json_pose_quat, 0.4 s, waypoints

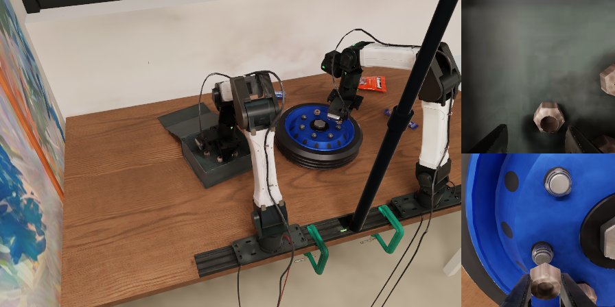R 333 -128 118, -2 0 -100, 72 69 -1, 20. L 365 281 36, -8 17 -98, 98 21 -4, 39. Camera -487 511 912, 68 -21 -70, -29 -96 0
{"right": {"position": [0.333, -0.128, 0.118], "rotation": [0.006, -0.391, -0.920, 0.005], "gripper": 0.020}, "left": {"position": [0.365, 0.281, 0.036], "rotation": [0.082, -0.629, -0.772, -0.041], "gripper": 0.039}}

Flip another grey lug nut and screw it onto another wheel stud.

{"right": {"position": [0.326, -0.130, 0.097], "rotation": [0.007, -0.393, -0.919, 0.007], "gripper": 0.013}, "left": {"position": [0.370, 0.284, 0.021], "rotation": [0.074, -0.629, -0.773, -0.046]}}
